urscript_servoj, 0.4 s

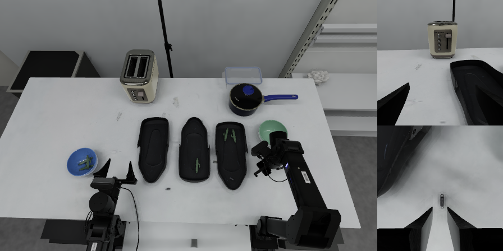R joints -5 83 60 -65 0 -39, 247 -328 36, -1 1 -100, 55 -84 -1, 22. L joints -1 2 -1 -2 1 0, 244 290 115, 99 -5 -11, -5 -100 1, 88. Camera 22 -22 914, 44 3 -90, 1 -100 -3
servoj([-0.0931, 1.4442, 1.0531, -1.1292, 0.0067, -0.6725]) # right
rq_move(193) # right
servoj([-0.0173, 0.0269, -0.0250, -0.0352, 0.0094, -0.0067]) # left
rq_move(0) # left

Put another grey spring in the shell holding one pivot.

servoj([-0.0921, 1.4443, 1.0491, -1.1232, 0.0198, -0.6703]) # right
rq_move(189) # right
